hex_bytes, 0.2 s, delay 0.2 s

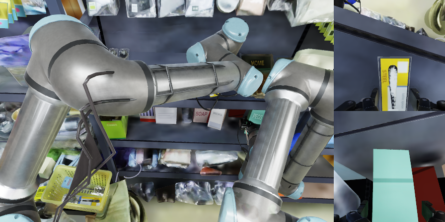R 420 855 708, 27 39 88, -96 -1 29, 87. L 179 643 725, -8 95 30, -97 0 -26, 55. Camera 958, 0 75 67, 100 0 0

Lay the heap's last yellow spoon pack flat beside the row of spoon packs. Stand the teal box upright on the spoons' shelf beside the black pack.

8077FA7F88008008000007FE80380C8008008005DB
